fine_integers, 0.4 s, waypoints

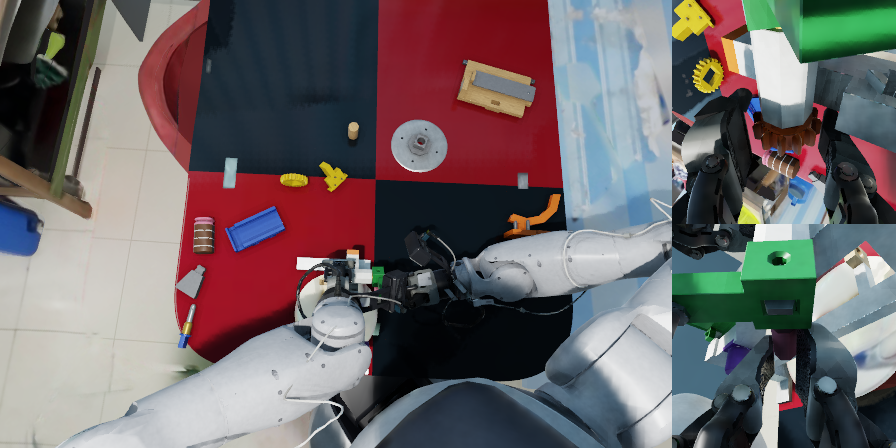R 239 -130 125, 48 86 -16, 50 -42 -76, 13. L 322 -89 154, 38 -32 -87, -65 57 -50, 42. Camera 253 -33 994, 17 -14 -97, -64 -77 0
23914,-13022,12537,-18115,-1709,-8727,1343,32238,-8926,15360,-11667,25825,-6867,4155

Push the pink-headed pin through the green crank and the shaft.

24213,-13238,12537,-18257,-2087,-9367,0,32238,-8926,15360,-11667,25825,-6867,59
